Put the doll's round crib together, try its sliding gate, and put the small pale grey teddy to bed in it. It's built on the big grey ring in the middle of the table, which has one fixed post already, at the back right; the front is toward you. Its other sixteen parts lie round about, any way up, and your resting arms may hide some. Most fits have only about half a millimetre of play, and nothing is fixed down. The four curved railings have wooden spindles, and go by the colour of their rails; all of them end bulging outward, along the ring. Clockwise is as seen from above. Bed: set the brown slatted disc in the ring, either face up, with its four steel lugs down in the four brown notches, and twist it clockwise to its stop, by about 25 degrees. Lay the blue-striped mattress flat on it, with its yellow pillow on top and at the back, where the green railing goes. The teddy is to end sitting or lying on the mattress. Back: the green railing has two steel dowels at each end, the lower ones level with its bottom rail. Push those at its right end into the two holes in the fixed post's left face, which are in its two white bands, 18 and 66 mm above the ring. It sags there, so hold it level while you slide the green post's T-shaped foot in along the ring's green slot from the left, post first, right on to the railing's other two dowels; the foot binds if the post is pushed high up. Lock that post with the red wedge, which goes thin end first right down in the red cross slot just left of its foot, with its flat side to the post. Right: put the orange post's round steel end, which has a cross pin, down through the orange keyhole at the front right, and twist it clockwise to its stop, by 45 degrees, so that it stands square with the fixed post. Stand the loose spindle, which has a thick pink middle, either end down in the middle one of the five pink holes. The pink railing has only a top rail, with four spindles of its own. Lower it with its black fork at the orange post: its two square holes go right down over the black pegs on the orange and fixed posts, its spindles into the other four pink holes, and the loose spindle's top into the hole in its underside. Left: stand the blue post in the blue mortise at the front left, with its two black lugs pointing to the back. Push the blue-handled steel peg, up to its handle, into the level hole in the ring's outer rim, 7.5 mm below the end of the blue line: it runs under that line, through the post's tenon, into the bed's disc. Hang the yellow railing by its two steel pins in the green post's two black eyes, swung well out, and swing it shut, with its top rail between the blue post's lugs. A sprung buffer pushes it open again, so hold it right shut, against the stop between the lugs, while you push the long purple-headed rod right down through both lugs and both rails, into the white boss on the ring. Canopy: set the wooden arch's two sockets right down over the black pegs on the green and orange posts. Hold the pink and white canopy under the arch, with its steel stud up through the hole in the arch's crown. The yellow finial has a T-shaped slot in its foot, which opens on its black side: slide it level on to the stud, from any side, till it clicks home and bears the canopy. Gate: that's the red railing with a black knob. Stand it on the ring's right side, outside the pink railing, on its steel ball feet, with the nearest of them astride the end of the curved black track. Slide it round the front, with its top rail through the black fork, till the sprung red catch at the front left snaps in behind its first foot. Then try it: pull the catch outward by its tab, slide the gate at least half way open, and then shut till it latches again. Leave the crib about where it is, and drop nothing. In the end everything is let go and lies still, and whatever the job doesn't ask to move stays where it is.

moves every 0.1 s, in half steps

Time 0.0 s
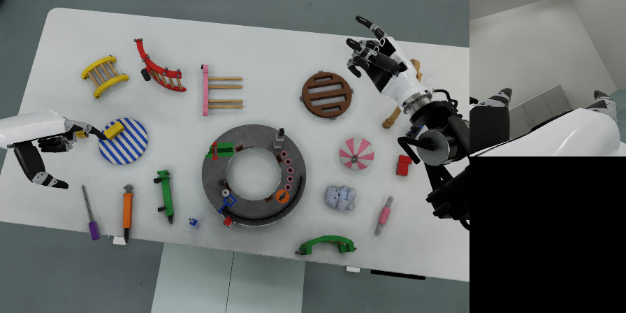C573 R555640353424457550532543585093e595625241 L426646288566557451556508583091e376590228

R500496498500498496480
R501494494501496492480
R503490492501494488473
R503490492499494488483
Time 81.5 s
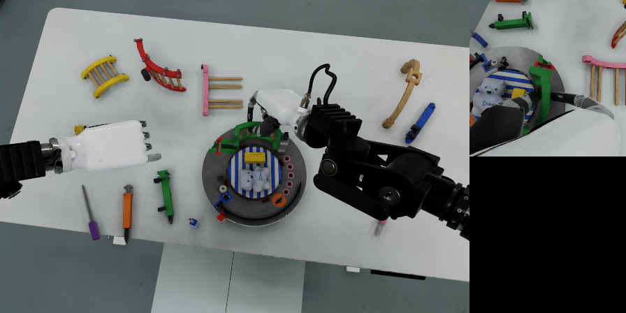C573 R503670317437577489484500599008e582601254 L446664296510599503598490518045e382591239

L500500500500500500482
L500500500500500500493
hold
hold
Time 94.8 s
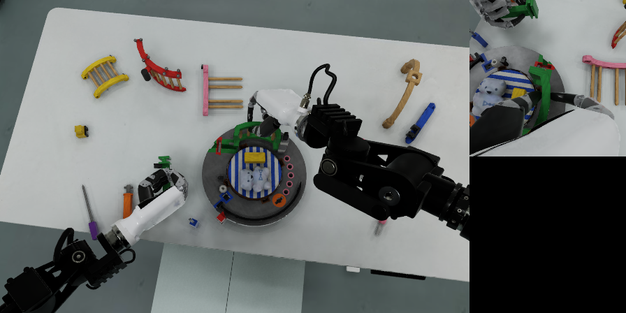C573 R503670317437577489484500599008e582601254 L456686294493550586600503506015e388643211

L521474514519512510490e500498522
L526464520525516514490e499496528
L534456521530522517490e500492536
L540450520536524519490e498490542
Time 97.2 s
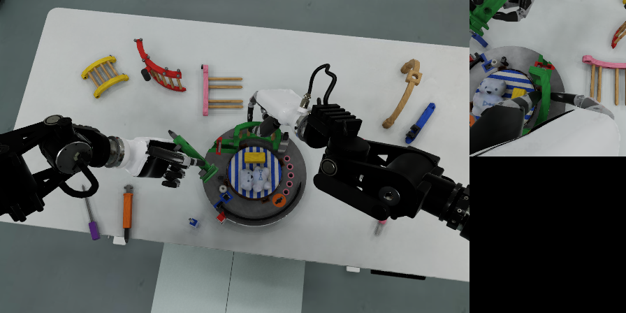C573 R503670317437577489484500599008e582601254 L478661295599507491498590544015e393603254

L454496543533514531490e504462504
L456494541529512527490e502466502
L459490536524510524490e502472500
L467490529518508520490e502478500
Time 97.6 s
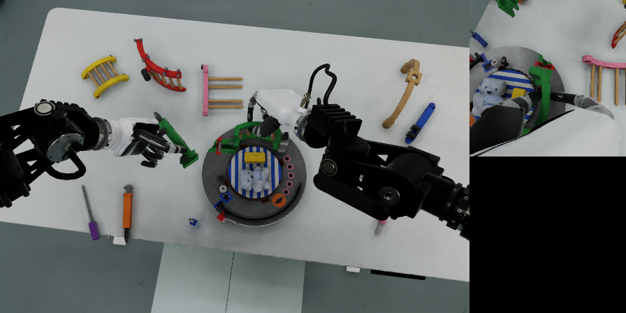C573 R503670317437577489484500599008e582601254 L470661301596526487487579560015e393597255

L476492522514504515490e502484500
L487494513509502507490e500490500
L495496507e500496500
hold
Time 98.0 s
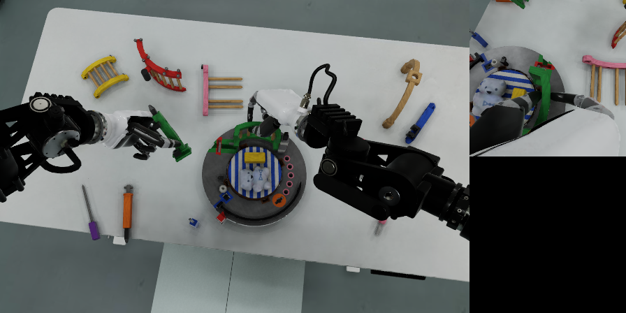C573 R503670317437577489484500599008e582601254 L467660304593533486483574565015e394595255

hold
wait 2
L498506502502500502490e500500500
L492518505505502508490e504502504
L487536507512504515490e507506507
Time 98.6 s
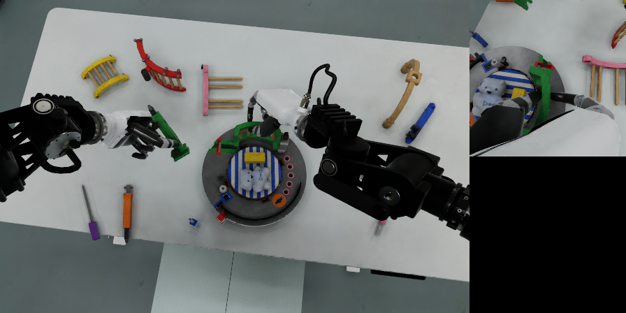C573 R503670317437577489484500599008e582601254 L466663305592538487480571567015e394595255

L485548512518506522490e511510511
L483556512523510526490e513512513
L485558515527514528490e517516514
L492556517531518527490e520518516
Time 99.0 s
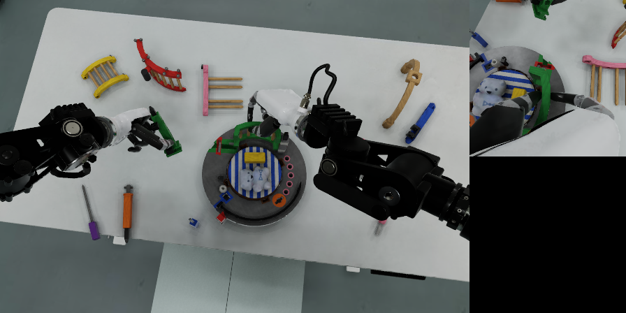C573 R503670317437577489484500599008e582601254 L462673309581557490473552581015e397597257

L502550516535522525490e522518518
L511540513536526523490e522518516
L525530510536530519490e522520516
L534522503536532515490e521520514
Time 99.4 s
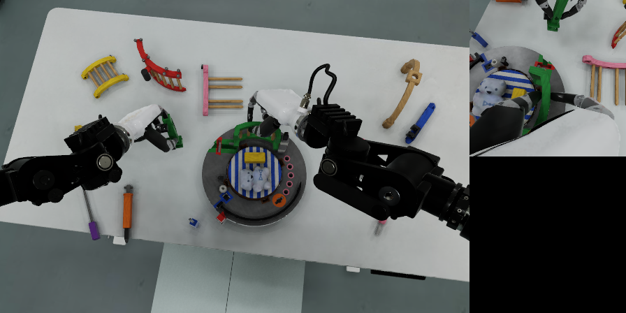C573 R503670317437577489484500599008e582601254 L463681312569572494484522596015e401600260

L542516496533532511490e519518512
L545510490529530507490e517516510
L543506486522526504490e515514509
L535504485516520500490e511510507
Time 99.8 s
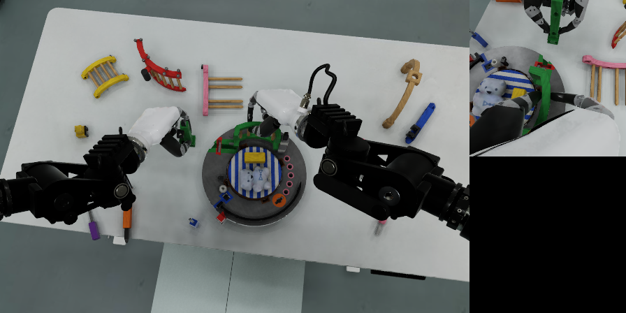C573 R503670317437577489484500599008e582601254 L471682312564577497503502600015e404603262

L521504488508512499490e506508503
L509504493e502504502
L504504496
L502502498
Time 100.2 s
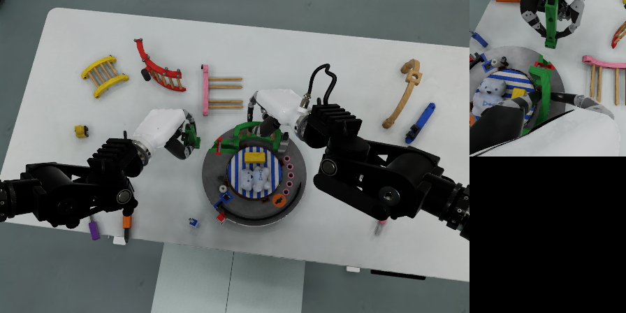C573 R503670317437577489484500599008e582601254 L472683311564577496507499600015e404604263

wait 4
L504504498
L508504497
L508504497
L508504499500500498490
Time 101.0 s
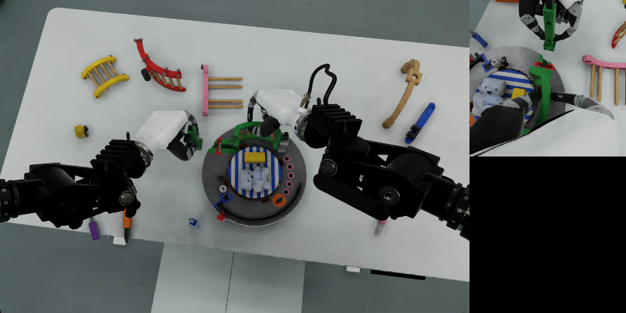C573 R503670317437577489484500599008e582601254 L474684310565576496507500600015e405604263

L508504499
L506504499
L508504497
L508504499500498498490
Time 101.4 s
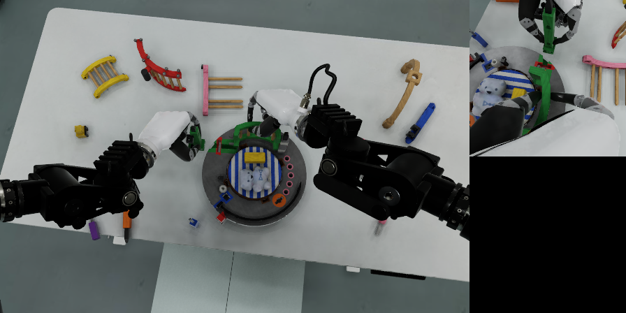C573 R503670317437577489484500599008e582601254 L475684310565576496507500600015e406605264

L510504497
L508504497498500498490
L508504497
L506504499500500498490
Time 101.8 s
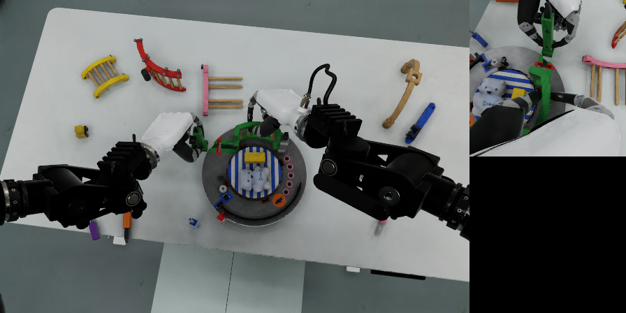C573 R503670317437577489484500599008e582601254 L477685310566575495507500600015e407606264

L504502500e496512496
hold
L496504498
L496502500
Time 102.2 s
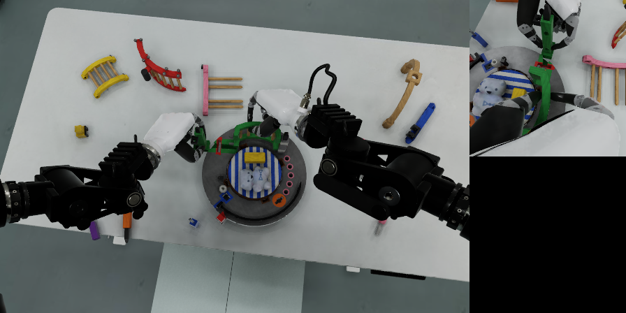C573 R503670317437577489484500599008e582601254 L477685309567574495507500600015e406608263

hold
hold
hold
L502500500
L508500499
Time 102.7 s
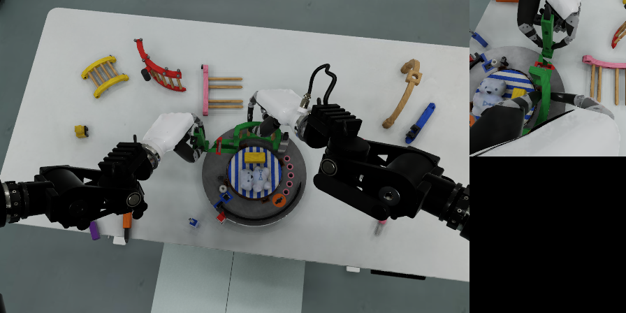C573 R503670317437577489484500599008e582601254 L477685309566575495506500600015e406608264

L512500499
L512498499
L512498497
L514496497
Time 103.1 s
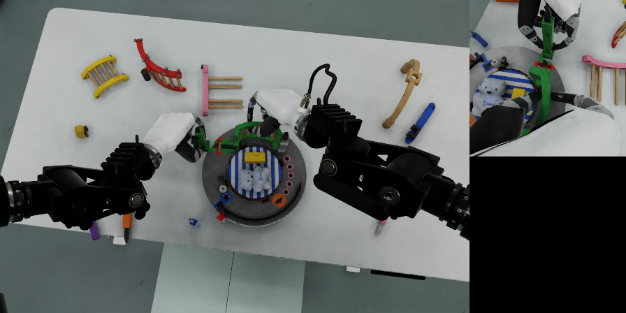C573 R503670317437577489484500599008e582601254 L477686310566575496505500600015e407608264

L518496496
L522496496
L500500500500500500490
L500500500
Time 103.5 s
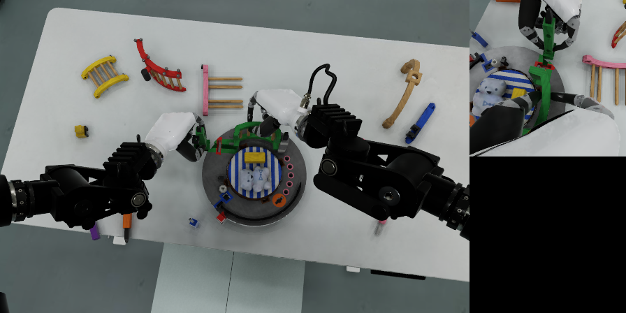C573 R503670317437577489484500599008e582601254 L478686310566575497505500600015e408608264

hold
hold
hold
L498496496
L493492495500502498490
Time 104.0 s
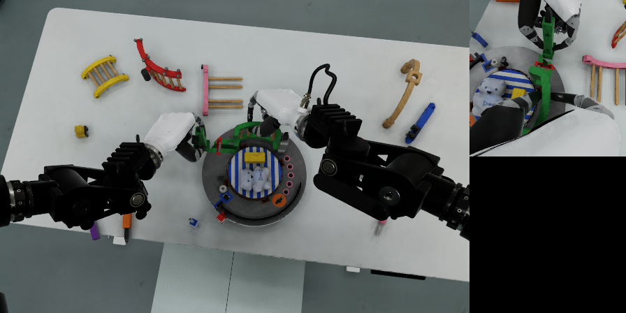C573 R503670317437577489484500599008e582601254 L477685310566575496505500600015e407608264

L496494496
hold
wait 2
L504500500
L508500499
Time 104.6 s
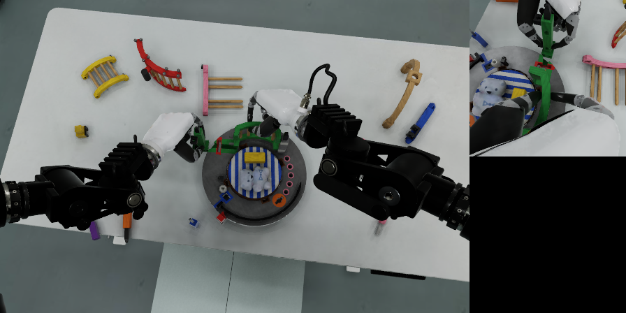C573 R503670317437577489484500599008e582601254 L477685309566575496506500600015e407607264

L510500499
L512498499
L512498499
L514498497
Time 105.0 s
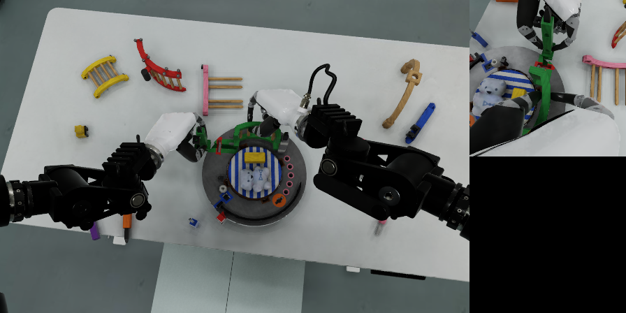C573 R503670317437577489484500599008e582601254 L478685310566575496505500600015e408608264

L514500497
L512500499
L510500499
L508500499
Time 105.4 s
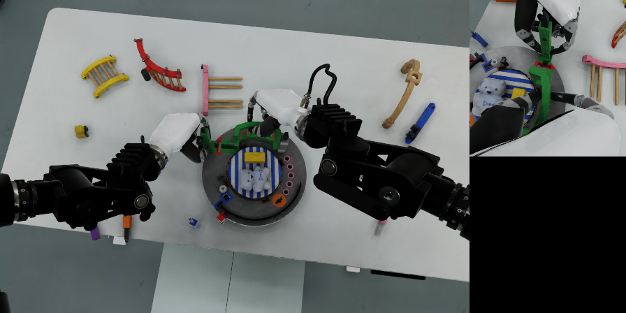C573 R503670317437577489484500599008e582601254 L480685309566575496506500600015e409608265

L504500500
hold
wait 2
L506500499
L510500499
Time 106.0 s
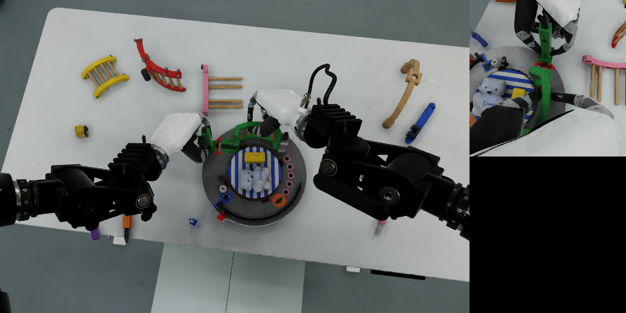C573 R503670317437577489484500599008e582601254 L481685309566575496506500600015e409608265

L512500499
L510500499
L510500499
L510500499
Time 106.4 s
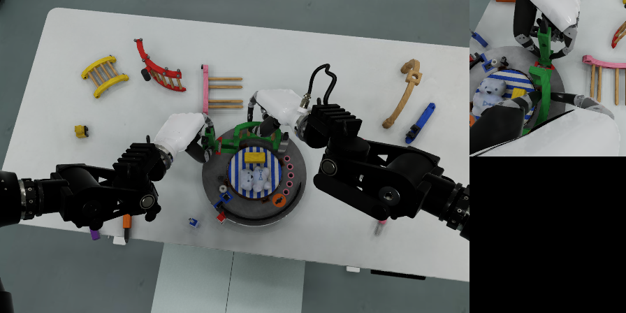C573 R503670317437577489484500599008e582601254 L483685309566575496506500600015e411608265

L510500499
L510500499
L510500499502500498490
L510500499
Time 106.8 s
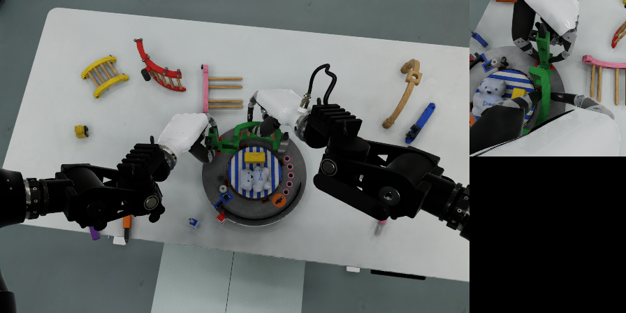C573 R503670317437577489484500599008e582601254 L485685309567575496506500600015e412609266

L508500499
L510500499
L508500499
hold
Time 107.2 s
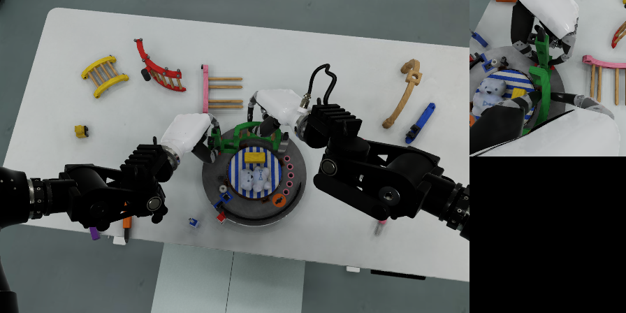C573 R503670317437577489484500599008e582601254 L486685309567574497506499600015e413609266

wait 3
L502500500
L506500499
L510498499
L510498499
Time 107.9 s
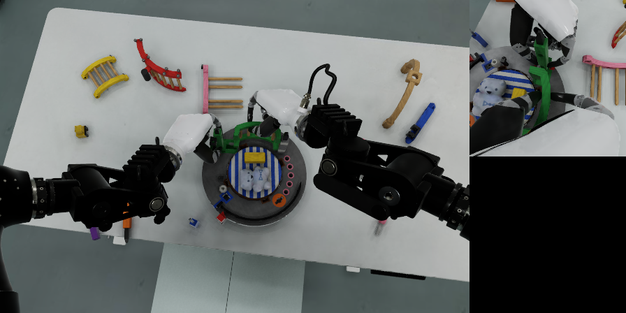C573 R503670317437577489484500599008e582601254 L487685309567574497506499600015e414610267

L510498499
L510498499
L512498499
L512498499
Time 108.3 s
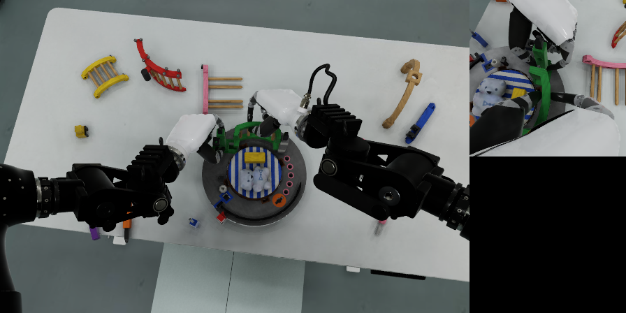C573 R503670317437577489484500599008e582601254 L489685309567574497506499600015e415610267

L508498499
L504498500
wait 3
L506500499500498500490
L510500499
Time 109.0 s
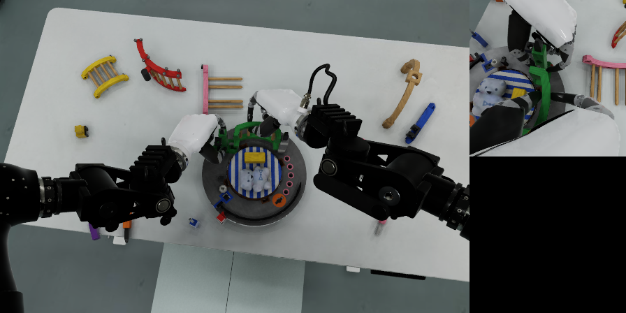C573 R503670317437577489484500599008e582601254 L490685309567574497505500600015e416610267

L512502501
L506502501
L504500500
L506500499
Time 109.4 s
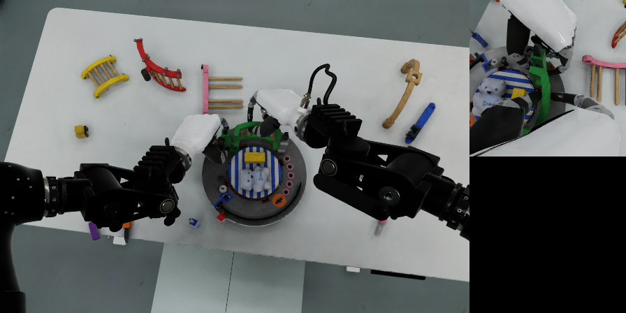C573 R503670317437577489484500599008e582601254 L491685309567574497505500600015e417610268

L510500499
L500500500
L500500500
hold
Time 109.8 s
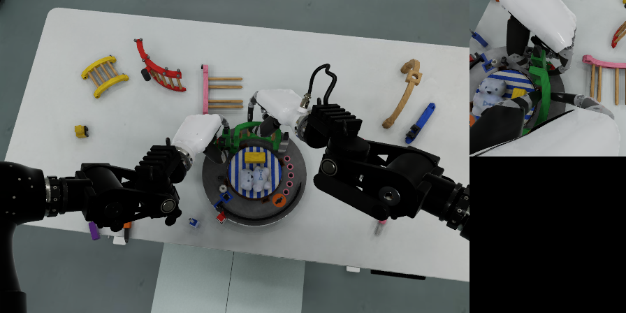C573 R503670317437577489484500599008e582601254 L491685309567575497505500600015e418610268

hold
hold
R500500500500500500524
R500500500500500500524
R500500500500500500515
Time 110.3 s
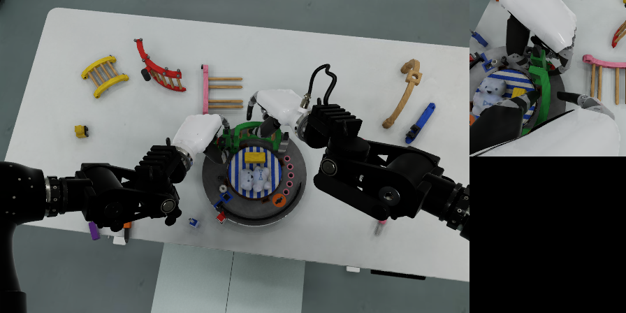C573 R503670317437577489484501599022e582601254 L492685309567574497505500600015e417610268

R500498500500500500505
hold
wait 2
R506486501
R512472503
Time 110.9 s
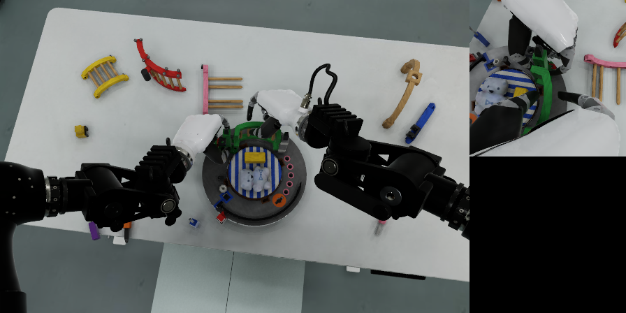C573 R504669317438577489483501599023e582600253 L492685309567574497505500600015e417610268

R517462506
R519462506
R513476505
R504490504
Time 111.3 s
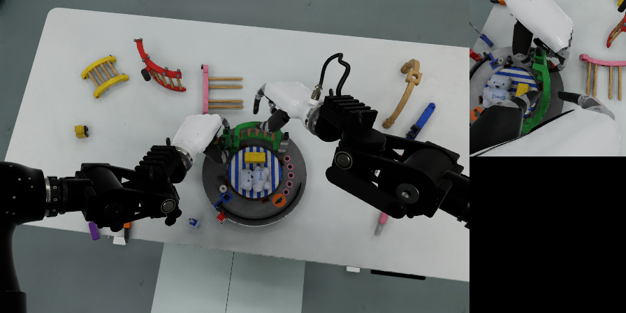C573 R506664318438577489484501599023e584597252 L492685309567574497505500600015e418610268

hold
hold
L504500500
L508500499
L508500499
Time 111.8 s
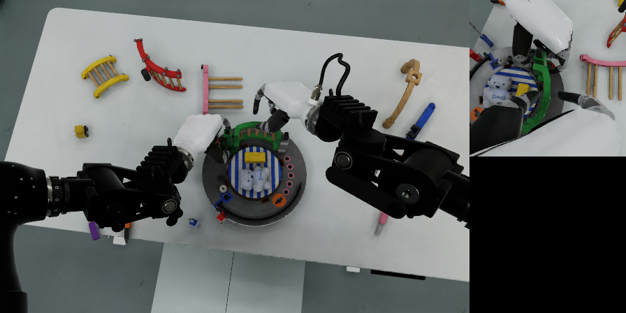C573 R506663317438577489484501599023e584597252 L492685309567574497505500600015e418611268

L508500499
L508500499
L508500497
L504500498
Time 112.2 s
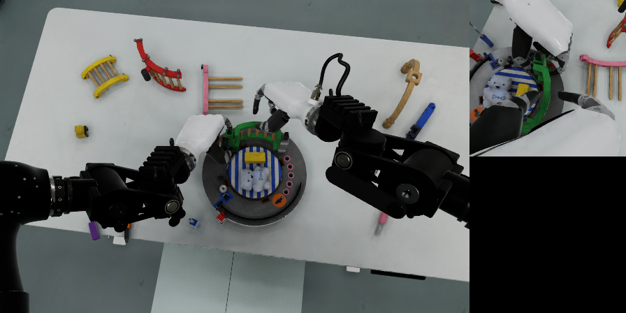C573 R506663317438577489484501599023e584597252 L493685309567574498504499600015e419611268

L500500500
hold
hold
hold
L500500500500500500524
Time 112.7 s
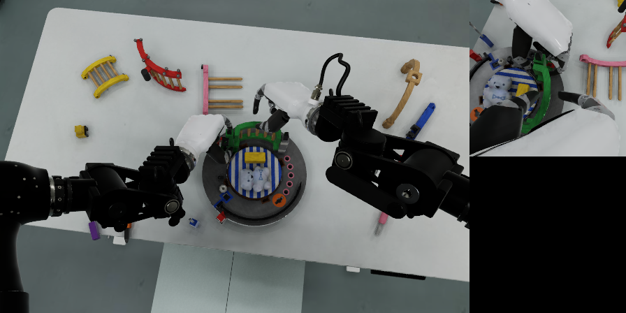C573 R506663317438577489484501599023e584597252 L493685309567574497505500600015e419611268

L500500500500500500524
L500500500500500500516
hold
hold
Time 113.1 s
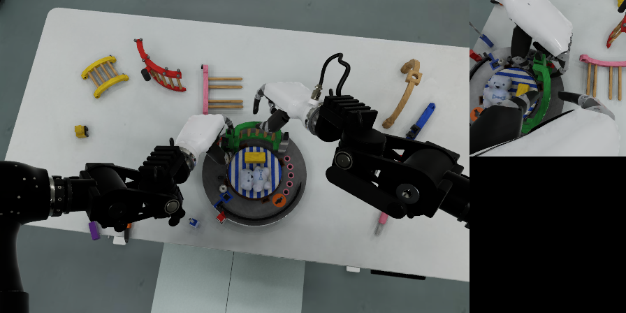C573 R506663317438577489484501599023e584597252 L493685309567574497505499600029e418610268

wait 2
L488488501
L476474500
L462456500498502498500
L454446501495506494500
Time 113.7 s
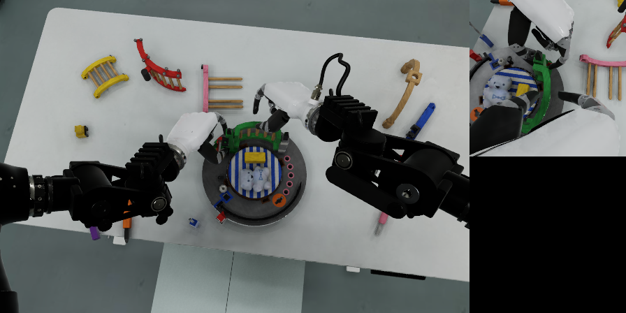C573 R506663317438577489484501599023e584597252 L490681308567574495506501600030e414607267

L438432500493510491500
L425424497491514487500
L446450503495508492500e447456467
L473482509e485478489
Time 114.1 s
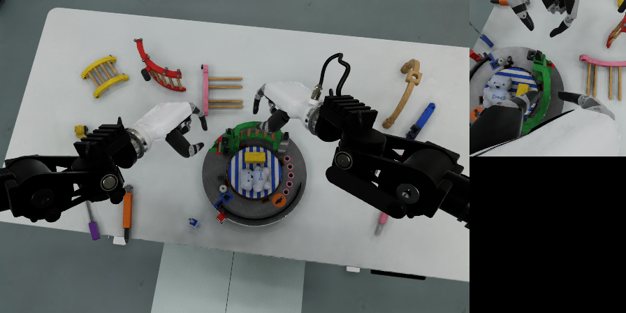C573 R506663317438577489484501599023e584597252 L478669307571569485514506599030e400598260

L500494502
L502496500
hold
hold
L502498498e498504498
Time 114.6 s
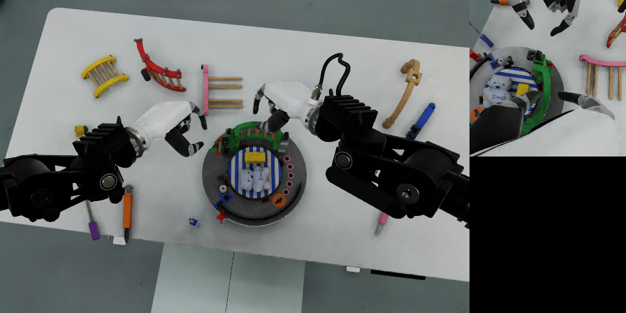C573 R506663317438577489484501599023e584597252 L478668307571569486515505599030e400597260

L503498494498506498500e489512495
L501502486496510496500e481524488
L493502487496510496500e470536479
L479506486494512499500e463542471
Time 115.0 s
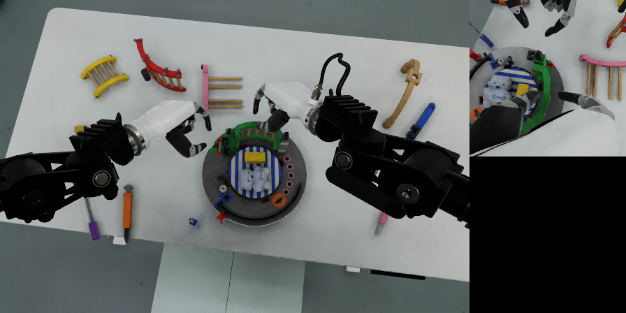C573 R506663317438577489484501599023e584597252 L479666306572566479524506597030e396602257

L459512488494510501500e458544462
L439516492494508505500e457542456
L421522492495504511500e457538452
L409526493493502515500e461532450
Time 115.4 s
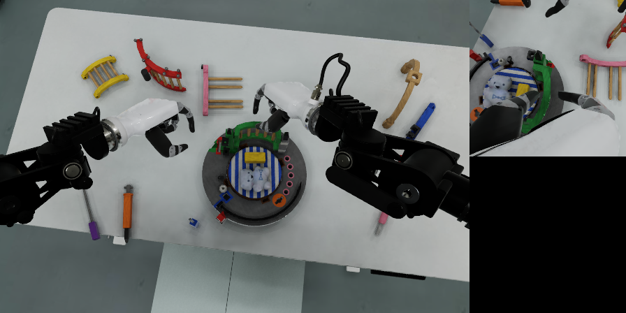C573 R506663317438577489484501599023e584597252 L468665305567569473530507595030e389609249

L407528491494500517500e465524453
L411526493493498515500e472518459
L427522491493498513500e479512466
L449518493495496511500e488506479
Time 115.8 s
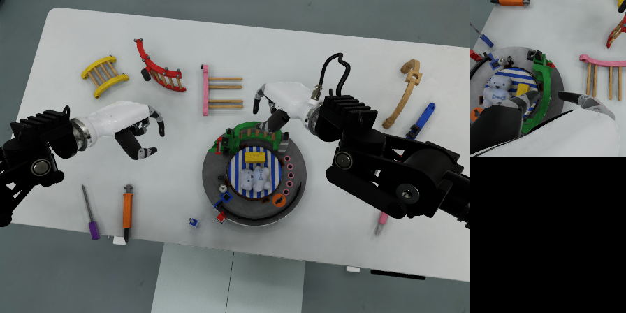C573 R506663317438577489484501599023e584597252 L455667304561574471530512595030e384613242

L478512496e493502491
L492506499
hold
hold
hold
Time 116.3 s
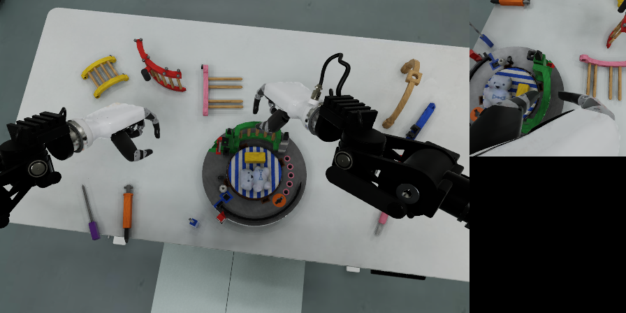C573 R506663317438577489484501599023e585597251 L452669304560575471529514595030e383613241

R511486491500502502517
R522472480500502504517
R530466477501504506524
R530466477501504506518
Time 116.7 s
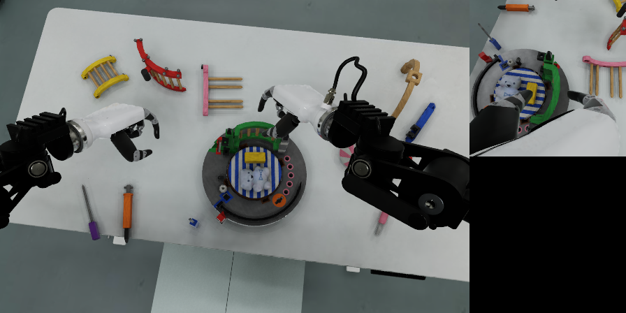C573 R510658313435575490485500599047e590595248 L452669304560575471528514595030e383613241

R530466477500504504524
R530466477500504504518
R519480486502502502510
R508494497e503486494
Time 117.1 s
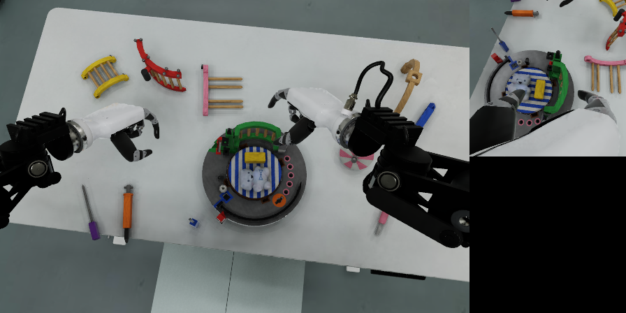C573 R514653310433574492487499599066e595592243 L452669304560575471528514595030e383613241

Re496488500
hold
hold
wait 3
R502502500e502504498
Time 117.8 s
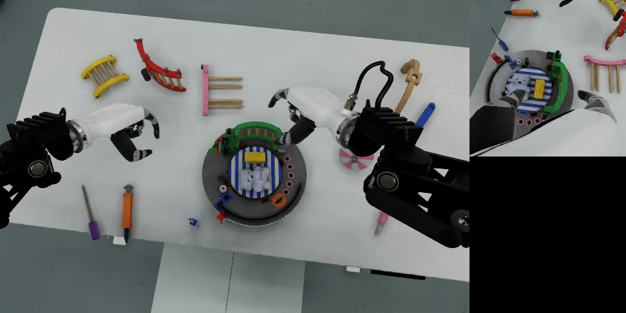C573 R514653310433574492487499599066e595591243 L452669304560575471528514595030e383613241

R509504507500502504500e510514495
R521508514503504508500e519528490
R538516522505506508500e528542483
R555524527505510508500e534554477
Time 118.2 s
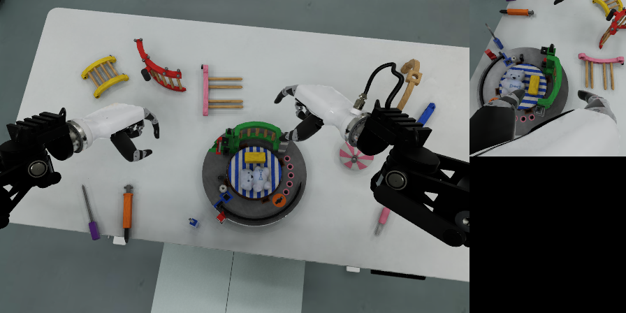C573 R519655313430571496489495599066e599597241 L452669304560575471528514595030e383613241

R575534529505514508500e537562466
R597546527505516506500e540564456
R619558521502518502500e539564448
R636568509502520496500e538560438
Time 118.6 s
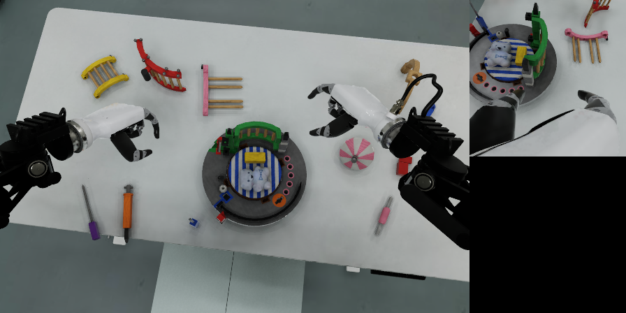C573 R538663318429570506498490600066e606609232 L452669304560575471528514595030e383613241

R652578497499522490500e536552432
R661584480497522486500e531544429
R665586466496522482500e527534427
R660582450492520481500e523524427
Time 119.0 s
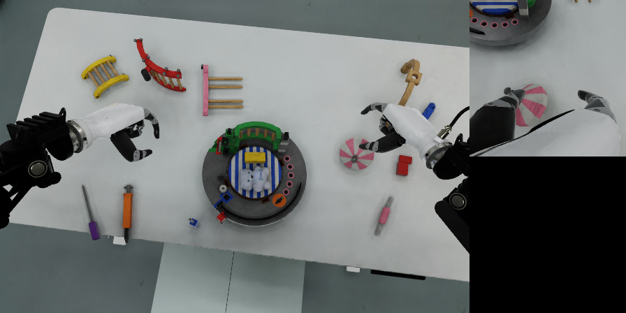C573 R568679315438577514511490599066e611618219 L452669304560575471528514595030e383613241

R651574443490516479500e518516434
R635564441490514479500e514508442
R611552443490512481500e509504453
R582536452493508487500e507500465
